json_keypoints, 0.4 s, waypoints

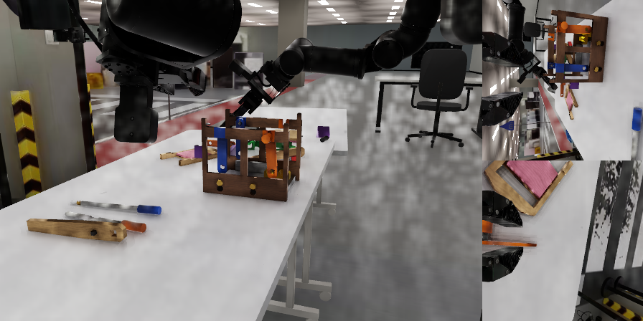R 597 -390 68, 71 -4 -71, 6 -99 12, 30. L 474 184 255, 13 -92 -36, 99 13 1, 37. Camera 174 842 318, 27 -92 -27, -96 -28 0
{"right": {"points": [511.8, -385.3, 152.8, 595.0, -365.2, 65.1, 598.2, -414.6, 70.9]}, "left": {"points": [459.0, 294.5, 298.6, 502.3, 187.4, 255.3, 445.8, 180.0, 254.5]}}

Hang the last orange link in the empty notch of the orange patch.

{"right": {"points": [524.3, -398.6, 143.4, 608.9, -380.4, 56.6, 608.6, -430.4, 60.3]}, "left": {"points": [458.8, 294.6, 298.6, 502.4, 187.7, 255.3, 445.5, 180.2, 254.4]}}
